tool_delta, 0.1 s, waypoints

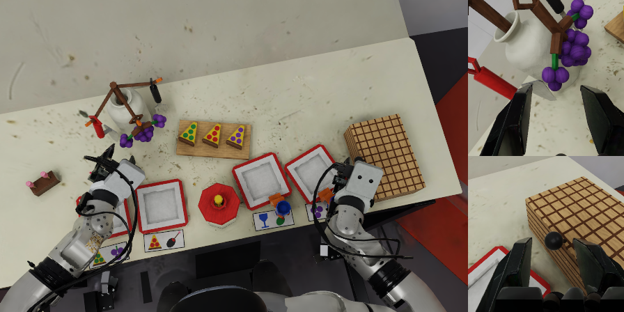R 247 843 233, 32 43 84, 94 -2 -34, 35. L -220 825 250, 12 40 91, 70 61 -37, 40. Camera 935, 0 96 29, 100 0 0

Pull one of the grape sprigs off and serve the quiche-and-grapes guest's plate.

R512457475517502495492 L500500500500500500502
